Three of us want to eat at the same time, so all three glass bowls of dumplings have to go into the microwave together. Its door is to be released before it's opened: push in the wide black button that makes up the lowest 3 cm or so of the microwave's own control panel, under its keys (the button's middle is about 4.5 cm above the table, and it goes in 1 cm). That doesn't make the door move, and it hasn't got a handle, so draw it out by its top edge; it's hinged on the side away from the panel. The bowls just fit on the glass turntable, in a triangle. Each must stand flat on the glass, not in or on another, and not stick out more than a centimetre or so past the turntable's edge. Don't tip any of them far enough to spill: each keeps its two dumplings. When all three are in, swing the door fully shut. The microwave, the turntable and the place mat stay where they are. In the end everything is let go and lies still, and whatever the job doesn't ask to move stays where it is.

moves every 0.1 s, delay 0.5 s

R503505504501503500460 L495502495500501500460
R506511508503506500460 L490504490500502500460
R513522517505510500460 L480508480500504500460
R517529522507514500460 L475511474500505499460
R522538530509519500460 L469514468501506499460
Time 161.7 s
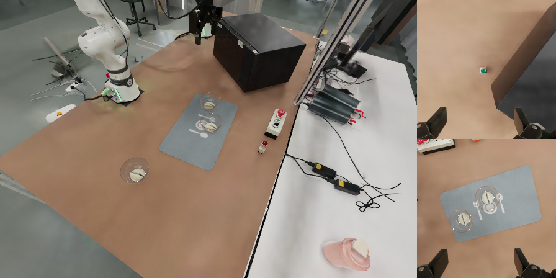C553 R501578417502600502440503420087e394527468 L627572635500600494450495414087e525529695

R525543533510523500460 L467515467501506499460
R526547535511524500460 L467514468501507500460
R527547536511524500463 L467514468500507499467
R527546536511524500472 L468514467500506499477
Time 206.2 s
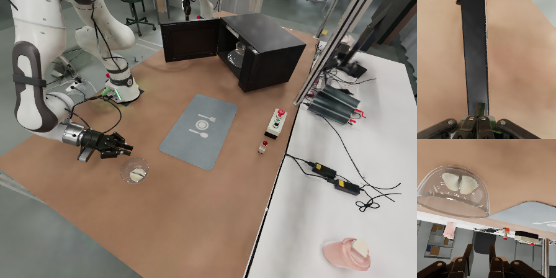C553 R427664350592540492501517599026e387542424 L470621582500600500468500595000e493526698

R503514498 L500507503
R502511498 L500507503
R501505499 L500507503
R500502499 L500507503
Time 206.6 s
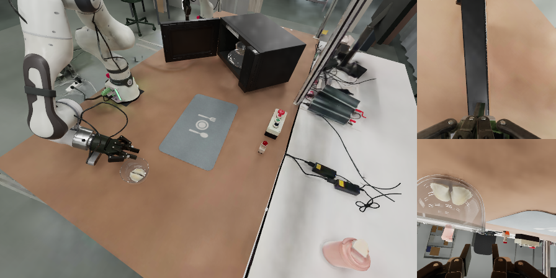C553 R432673351592539492501517599032e389546420 L470621582500600500468500595000e493526698

L500507503
L500507503
L500507503
L500507503
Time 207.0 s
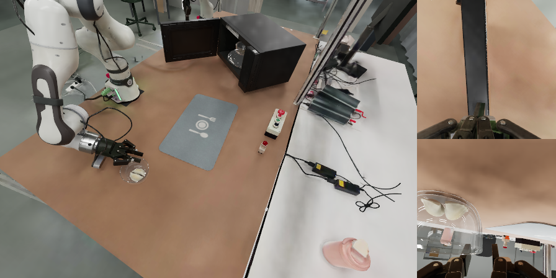C553 R434678350592539492501517599032e391550416 L470621582500600500468500595000e493526698

L500507503
L500507503
L500507503
L500507503
R500500500500500500468 L500507503
R500500500500500500468 L500507503
R500500500500500500471 L500507503
R500500500500500500481 L500507503
R500500500500500500490 L500507503
R500500500500500500494 L500507503
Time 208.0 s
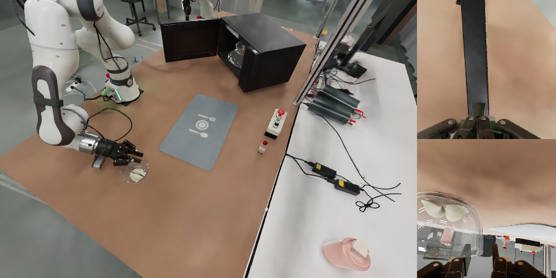C553 R434678350592539492501517599031e391550416 L470621582500600500468500595000e493526698

R500494500500500500494 L500507503
R500489500500500500494 L500507503
R501477501 L500507503
R501469501 L500507503
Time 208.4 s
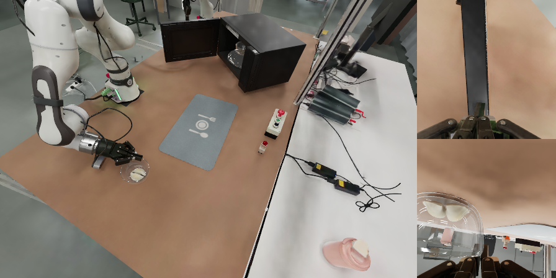C553 R434678350592539492501517599007e391550416 L470621582500600500468500595000e493526698

R506460505 L500507503
R511456508500498500494 L500507503
R527459519500496500494 L500507503
R539466525500494501494 L500507503
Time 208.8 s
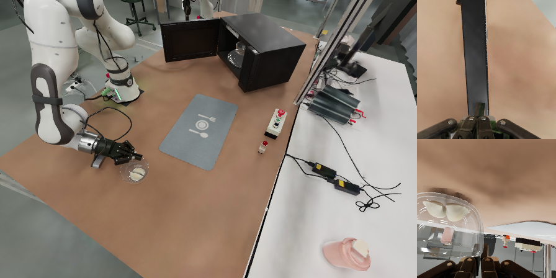C553 R434676350592539492501517599007e390548418 L470621582500600500468500595000e493526698

R551483534500493501494 L500507503
R554494535500493500494 L500507503
R553500536500493500494 L500507503
R553500537500493500494 L500507503
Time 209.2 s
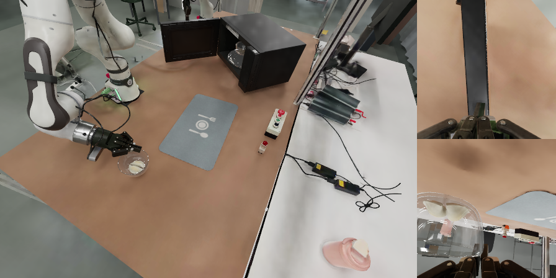C553 R438660352592539494499518598007e389539429 L470621582500600500468500595000e493526698

R552496539500493500494 L500507503
R550498542500493500494 L500507503
R546499544499492500494 L500507503
R545498546499492499494 L500507503
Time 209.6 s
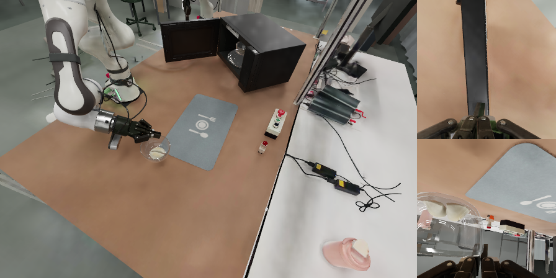C553 R459654366592540504488517598007e392534439 L470621582500600500468500595000e493526698

R543498549500493500494 L500507503
R541499550500493500494 L500507503
R539498552499492500494 L500507503
R537498553500492499494 L500507503
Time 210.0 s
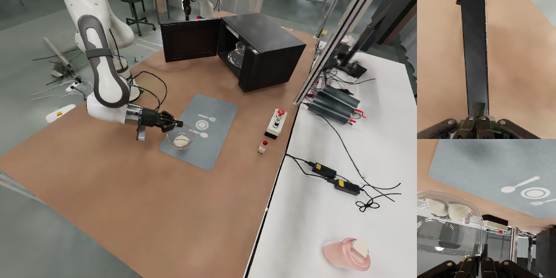C553 R480654384590540516476517596006e397533444 L470621582500600500468500595000e493526698

R531499556500493500494 L500507503
R528499558499493500494 L500507503
R525498559499493500494 L500507503
R524497560500493499494 L500507503
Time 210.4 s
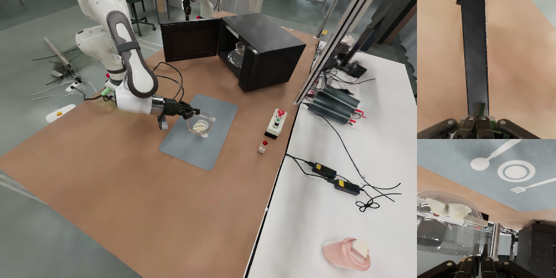C553 R499654406588540527464517592006e402532449 L470621582500600500468500595000e493526698

R520499561500493500494 L500507503
R518499562499493500494 L500507503
R515498563499494500494 L500507503
R512497563500494499494 L500507503
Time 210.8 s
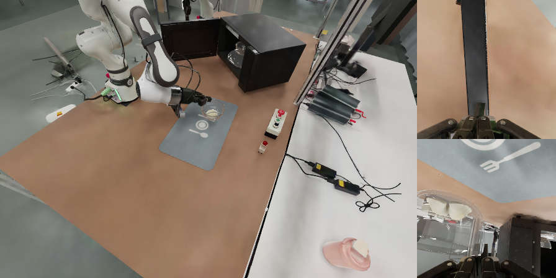C553 R512655431584540538453517587006e406532454 L470621582500600500468500595000e493526698

R507499563500494499494 L500507503
R505499563500494500494 L500507503
R504499564499494500494 L500507503
R503498566499494500494 L500507503
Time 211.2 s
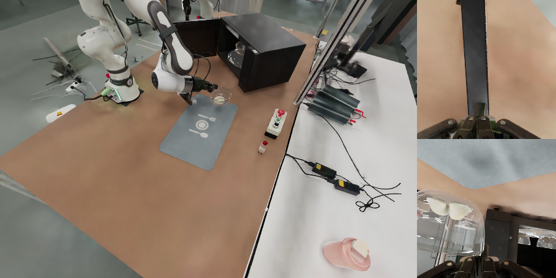C553 R520655458579540547443517581006e408532460 L470621582500600500468500595000e493526698

R503498564500495500494 L500507503
R501500564500495500494 L500507503
R501500563500494499494 L500507503
R501500563499494499494 L500507503
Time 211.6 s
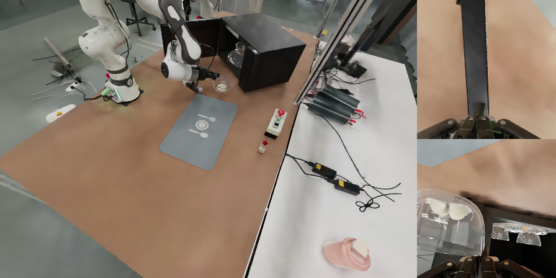C553 R523655486574540555435517574006e410531466 L470621582500600500468500595000e493526698

R502499556499496500494 L500507503
R502499550500497500494 L500507503
R502499538500497499494 L500507503
R502500530500497499494 L500507503
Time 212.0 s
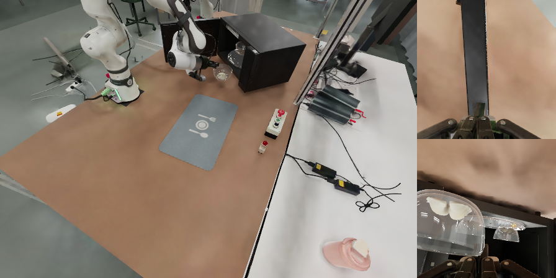C553 R522655515568540562429517568006e413532472 L470621582500600500468500595000e493526698

R502499518 L500507503
R501497514 L500507503
R501498505 L500507503
R501498501 L500507503
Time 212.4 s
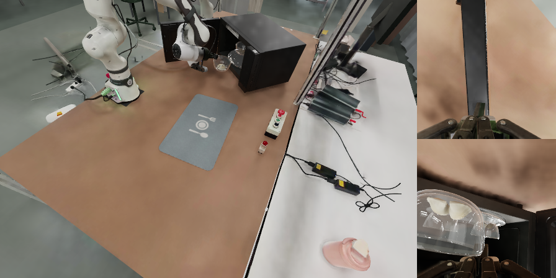C553 R522655538563540566424517563006e417534476 L470621582500600500468500595000e493526698

L500507503
R501498500 L500507503
R501498500 L500507503
R501498500 L500507503
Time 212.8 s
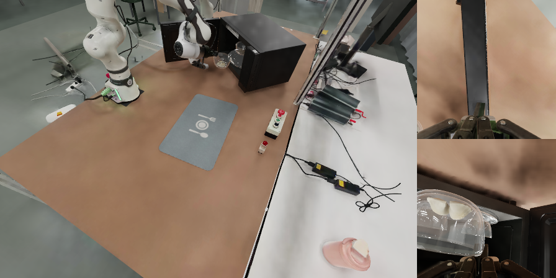C553 R522655546562539568423517561006e420535477 L470621582500600500468500595000e493526698

L500507503
L500507503
L500507503
L500507503
L500507503
L500507503
R505500504 L500507503
R509501509 L500507503
R519503518499499500494 L500507503
R525505524 L500507503
R533504529 L500507503
R536505531499500499494 L500507503
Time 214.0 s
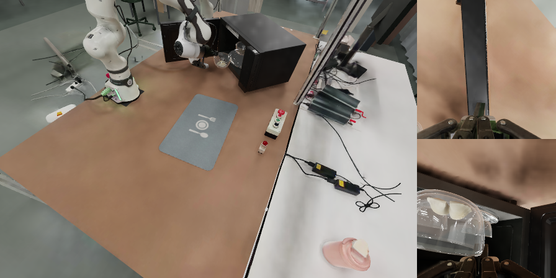C553 R523655546562539568423518561006e420536477 L470621582500600500468500595000e493526698

R537506532498500499494 L500507503
R537506532 L500507503
R535505530 L500507503
R534504529498501499494 L500507503
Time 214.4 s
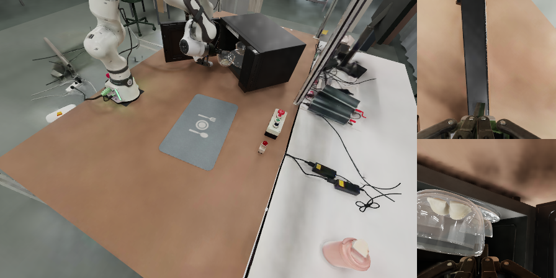C553 R530655554562539568422518560006e427540478 L470621582500600500468500595000e493526698

R527509523 L500507503
R522511519 L500507503
R512514509 L500507503
R506514502 L500507503
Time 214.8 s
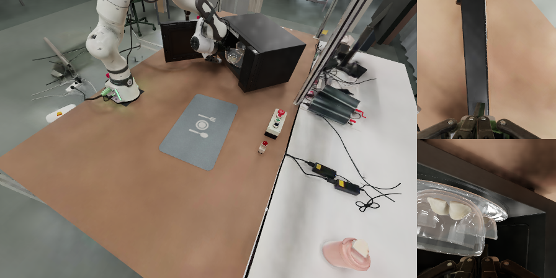C553 R545656567562539568422519560006e438550483 L470621582500600500468500595000e493526698

R500510500 L500507503
R500505501 L500507503
R500503501 L500507503
R500503500 L500507503
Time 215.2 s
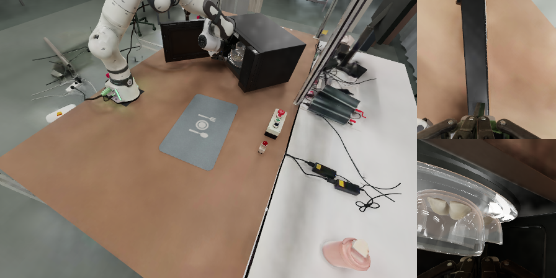C553 R555659577563540567423521561006e445559488 L470621582500600500468500595000e493526698

R500502500 L500507503
R500502500 L500507503
R500502500 L500507503
R500502500 L500507503
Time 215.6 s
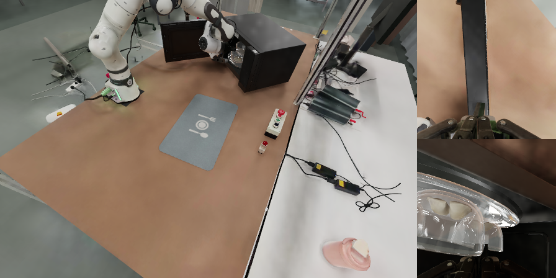C553 R555662577563540566423521560006e447561489 L470621582500600500468500595000e493526698

R500502500 L500507503
R500502500 L500507503
L500507503
L500507503
L500507503
R500501500500500500518 L500507503
R500501500500500500518 L500507503
R500500500500500500518 L500507503
R500497500500500500508 L500507503
R496494496501500499500 L500507503
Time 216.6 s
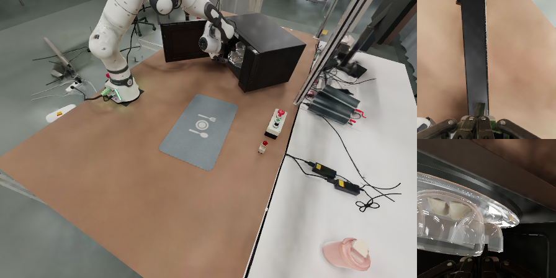C553 R556662577563540566423521560006e447561489 L470621582500600500468500595000e493526698

R491494491502500498500 L500507503
R485490484503500497500 L500507503
R481488479504500496500 L500507503
R474487475503499497500 L500507503
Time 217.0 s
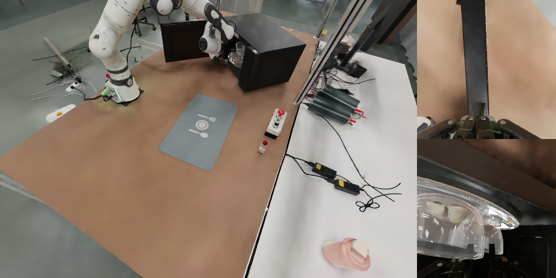C553 R556663577563540566423521560025e447561489 L470621582500600500468500595000e493526698

R470488472502499498500 L500507503
R464489466501500501500 L500507503
R459489464500500503500 L500507503
R460490466499499504500 L500507503
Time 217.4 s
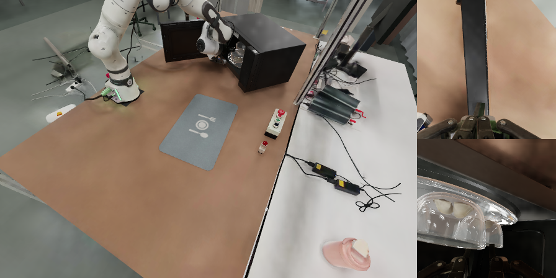C553 R552660573564536567424521561025e443556486 L470621582500600500468500595000e493526698

R466490471499499503500 L500507503
R474494478 L500507503
R478496482500499502500 L500507503
R485497488 L500507503
